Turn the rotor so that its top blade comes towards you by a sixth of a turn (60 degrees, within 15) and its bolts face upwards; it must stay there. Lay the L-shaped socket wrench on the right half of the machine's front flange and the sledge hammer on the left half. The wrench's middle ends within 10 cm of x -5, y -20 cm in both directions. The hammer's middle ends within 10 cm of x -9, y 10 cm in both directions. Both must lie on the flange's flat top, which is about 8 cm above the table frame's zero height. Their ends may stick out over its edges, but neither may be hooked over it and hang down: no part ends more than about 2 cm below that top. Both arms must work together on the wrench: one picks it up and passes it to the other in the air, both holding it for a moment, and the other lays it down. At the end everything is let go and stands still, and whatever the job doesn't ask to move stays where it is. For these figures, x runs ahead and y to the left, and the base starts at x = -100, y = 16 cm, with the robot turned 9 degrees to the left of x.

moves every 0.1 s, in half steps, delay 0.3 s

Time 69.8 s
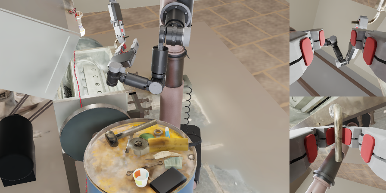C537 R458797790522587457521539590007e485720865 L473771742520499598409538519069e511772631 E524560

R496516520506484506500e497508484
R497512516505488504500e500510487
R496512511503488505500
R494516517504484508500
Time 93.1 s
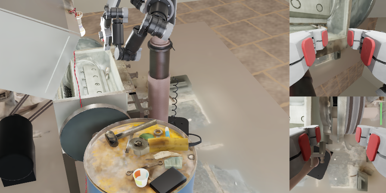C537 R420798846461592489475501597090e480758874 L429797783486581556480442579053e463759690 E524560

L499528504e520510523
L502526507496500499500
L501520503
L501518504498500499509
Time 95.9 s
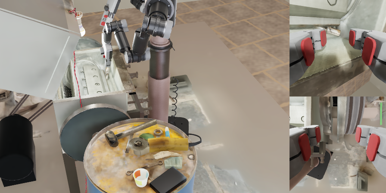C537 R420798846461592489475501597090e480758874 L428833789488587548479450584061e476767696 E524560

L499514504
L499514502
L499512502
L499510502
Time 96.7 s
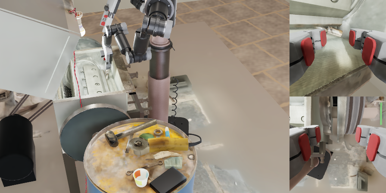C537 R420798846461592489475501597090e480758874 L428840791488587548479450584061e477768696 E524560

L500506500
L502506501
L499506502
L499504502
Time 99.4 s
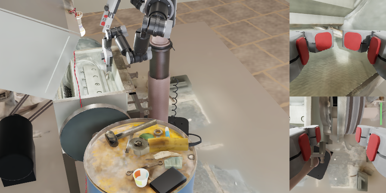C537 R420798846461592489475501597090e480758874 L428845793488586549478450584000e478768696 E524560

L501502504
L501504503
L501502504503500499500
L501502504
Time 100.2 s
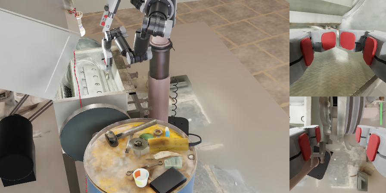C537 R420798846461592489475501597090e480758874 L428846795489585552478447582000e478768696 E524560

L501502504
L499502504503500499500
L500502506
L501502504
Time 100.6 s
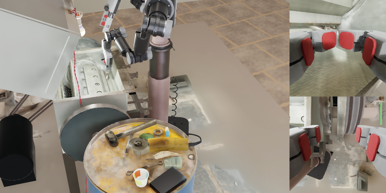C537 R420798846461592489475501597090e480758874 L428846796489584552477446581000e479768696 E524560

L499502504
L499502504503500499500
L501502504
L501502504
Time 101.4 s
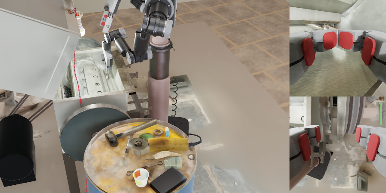C537 R420798846461592489475501597090e480758874 L428847798490583555477445580000e479768696 E524560

L501504504
L501502504
L499502504
L499502504503500499500
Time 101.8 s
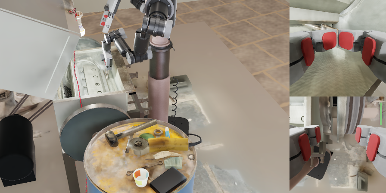C537 R420798846461592489475501597090e480758874 L428847799490582556477443579000e479768696 E524560

L501502504
L501502504
L499502504
L499502504
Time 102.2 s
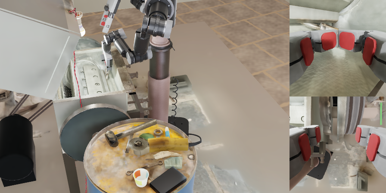C537 R420798846461592489475501597090e480758874 L428848800491582557476443579000e479768696 E524560

L499504504
L501504503
L501502503503500499500e494500492
L499504504e494498492
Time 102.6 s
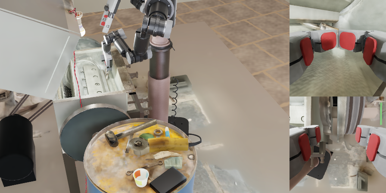C537 R420798846461592489475501597090e480758874 L428849800491582557476443579000e478768696 E524560

L497506501
L499502504
L501502504
L501502504
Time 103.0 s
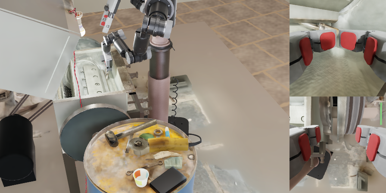C537 R420798846461592489475501597090e480758874 L428849801491581558476442578000e478768696 E524560

L501504504
L499504502
L499502502
L499504504
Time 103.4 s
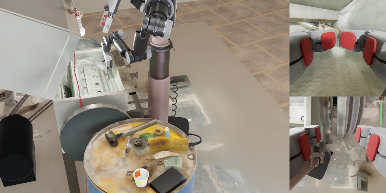C537 R420798846461592489475501597090e480758874 L428850801491581558476442578000e478768696 E524560

L501504504
L501502504
L499504504
L499504502
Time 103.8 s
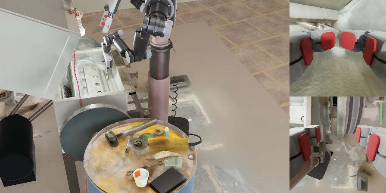C537 R420798846461592489475501597090e480758874 L428851802491581558476442578000e477767697 E524560

L499502502
L501504504
L501504504
L499504502
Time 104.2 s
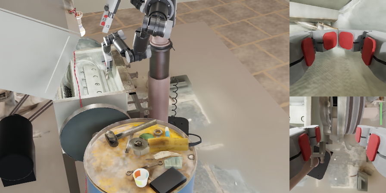C537 R420798846461592489475501597090e480758874 L428852803491581558476442578000e477767697 E524560

L499502504
L499504502
L500504500
L500504500
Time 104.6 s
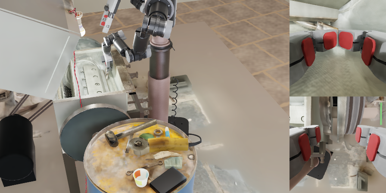C537 R420798846461592489475501597090e480758874 L428853803491581558476442578000e477767698 E524560

hold
L500504500
L500504500
L500504500
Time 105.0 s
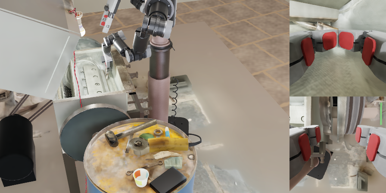C537 R420798846461592489475501597090e480758874 L428853804491581558476442578000e477766698 E524560

L500506500
L500506500
L500504500
hold
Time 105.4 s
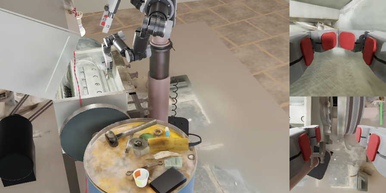C537 R420798846461592489475501597090e480758874 L428854804491581558476442578000e477766698 E524560

L500504500
L500504500
L500504500
hold
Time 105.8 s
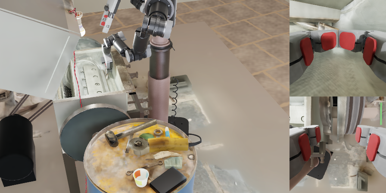C537 R420798846461592489475501597090e480758874 L428855803491581558476442578000e477766698 E524560

L500504500
L500504500
L500504500
L500506500
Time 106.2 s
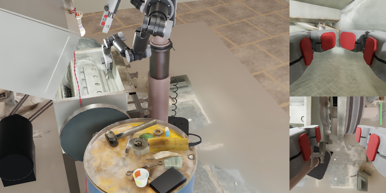C537 R420798846461592489475501597090e480758874 L428856803491581558476442578000e477766698 E524560

L500506500
L500504500
hold
L500502500
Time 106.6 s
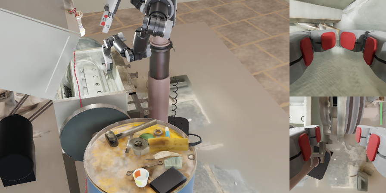C537 R420798846461592489475501597090e480758874 L428857803491581558476442578000e477766699 E524560

L500504500
L500506500
L500506500
L499504502e494498494
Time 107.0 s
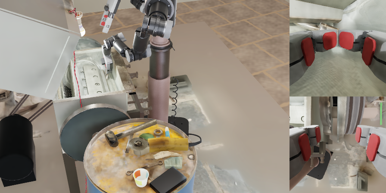C537 R420798846461592489475501597090e480758874 L428857803491581558476442578000e477766699 E524560

L500504500e494500494
L499504497
L500504500
L500504500
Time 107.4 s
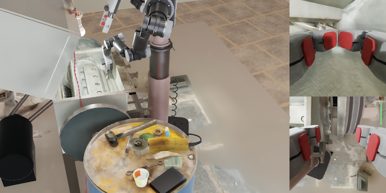C537 R420798846461592489475501597090e480758874 L428858804491581558476442578000e477766699 E524560

L500506500
L500504500
hold
hold
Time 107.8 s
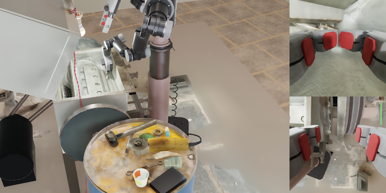C537 R420798846461592489475501597090e480758874 L428859804491581558476442578000e476766698 E524560

hold
hold
L500498500
hold
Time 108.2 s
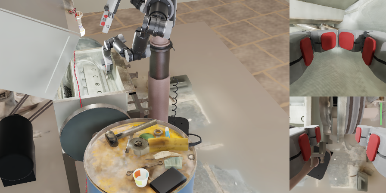C537 R420798846461592489475501597090e480758874 L428859804491581558476442578000e476766698 E524560

L501496498
hold
hold
hold
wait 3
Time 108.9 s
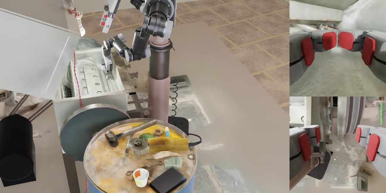C537 R420798846461592489475501597090e480759874 L427858804491581558476442578000e476766698 E524560

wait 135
R501510503
R501524504
R503528505503500499492
R503528505503500499492
R501528504
R503528505501498498500
R503528503
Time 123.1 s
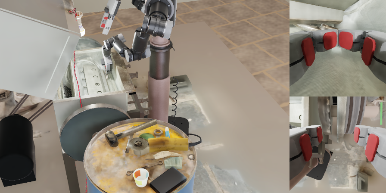C537 R420803847461592490475500597082e483761876 L427858803491581558476442578000e476766698 E524560

R501522504
R503522505501502498493
R503526503501500498493
R501528503
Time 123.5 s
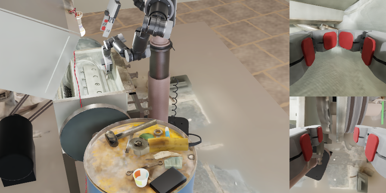C537 R420809847462592489474500596081e486764879 L427858803491581558476442578000e476766698 E524560

R501528504
R503528505
R503526505
R501526504
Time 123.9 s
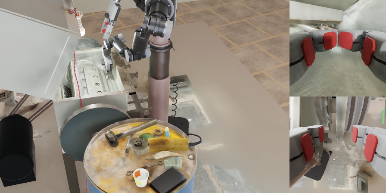C537 R421814848462592489474500596073e490766881 L427858803491581558476442578000e476766698 E524560

R501528503e519506525
R503528503499500502500e520506528
R503528505
R503530505
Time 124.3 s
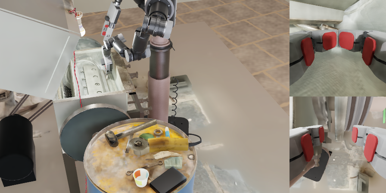C537 R421819848462592489474500596073e493768883 L427858803491581558476442578000e476766698 E524560

R503524503
R504524501499500502496
R502526501499500504500
R503528503499500504500
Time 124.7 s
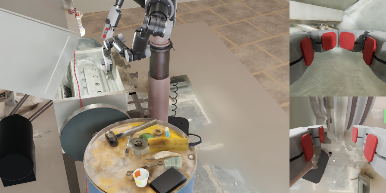C537 R421826849462592489474501596073e498770887 L427858803491581558476442578000e476766698 E524560

R504530501499500504500e528504524
R504530501501500504500e525502525
R503522505
R503522503499500502500
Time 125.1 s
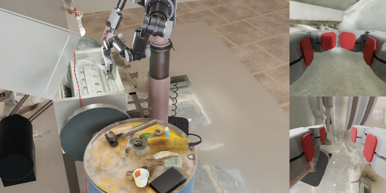C537 R421831849459590488474501597068e504772889 L427858803491581558476442578000e476766698 E524560

R502526501499500504500
R504530501499500504500
R502528501499500504500
R503528503501500504500
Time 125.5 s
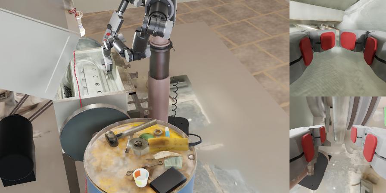C537 R421836849456589488474500597068e509773893 L427858803491581558476442578000e476766698 E524560

R504528501498500506500
R504530501498500506500e530498518
R503530503501500504500e526498517
R501528503500500506500
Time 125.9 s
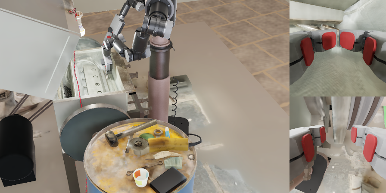C537 R421841849453587487474500597068e515774894 L427858803491581558476442578000e476766698 E524560

R502518501
R504522501499500502500
R498524499498500506500
R499526502498500506500
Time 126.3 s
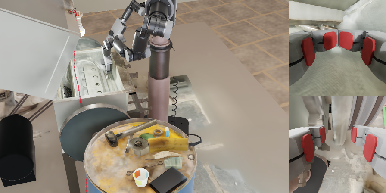C537 R421848849448585486474500597068e523774897 L427858803491581558476442578000e476766698 E524560

R502526501498500506500
R502514501
R504514501499500502500
R500516500499500504500
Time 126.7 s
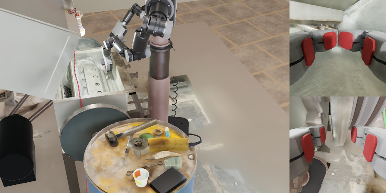C537 R420852849445582485474500596068e527775897 L427858803491581558476442578000e476766698 E524560

R501518503499502504500
R499516502499502504500
R500514500499500504500e508498503
R500512500e507498504
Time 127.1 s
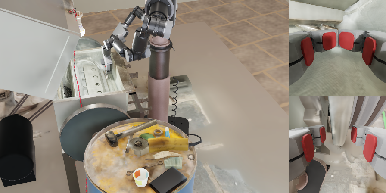C537 R420856849442580484474500597068e531775897 L427858803491581558476442578000e476766698 E524560

R502510501
R500508500499500502500
R498508499499500504500
R500510500
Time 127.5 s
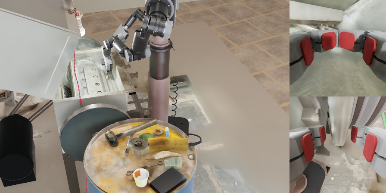C537 R420858849441579484474500597068e534775897 L427858803491581558476442578000e476766698 E524560

R502508501499500502500
R500506500
R500508500
R500506500499500502500
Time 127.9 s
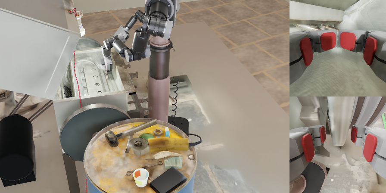C537 R420860849439577483474500597068e535775896 L427858803491581558476442578000e476766698 E524560

R500504500
R502506501
R500504500499500502500
R500504500
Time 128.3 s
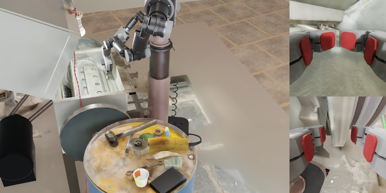C537 R420861849438577483474500597068e536775895 L427858803491581558476442578000e476766698 E524560

R500506500
R500504500
R500504500499500502500
R500504500
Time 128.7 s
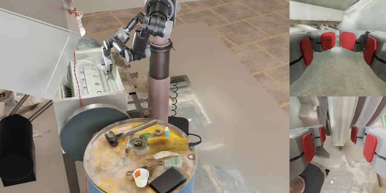C537 R420863849437576483474500597068e537775895 L427858803491581558476442578000e476766698 E524560

R502506501
R499504502499502502500
hold
hold
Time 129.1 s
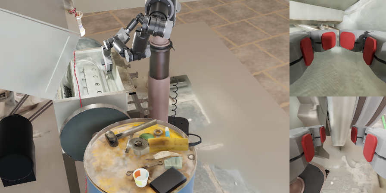C537 R420863849437575483474500596068e538775894 L427858803491581558476442578000e476766698 E524560

hold
hold
hold
hold
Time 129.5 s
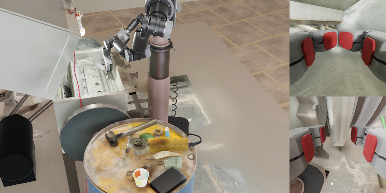C537 R419864849436575483475500597068e539775893 L427858803491581558476442578000e476766698 E524560

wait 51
L500502500
hold
L500502500
L499502502
hold
hold
hold
hold
hold
hold
hold
hold
hold
hold
hold
hold
hold
hold
hold
hold
hold
hold
hold
hold
hold
hold
hold
hold
hold
hold
hold
hold
hold
hold
hold
hold
hold
hold
hold
hold
hold
hold
hold
hold
hold
hold
hold
hold
hold
L500502500
L500504500
hold
L500504500
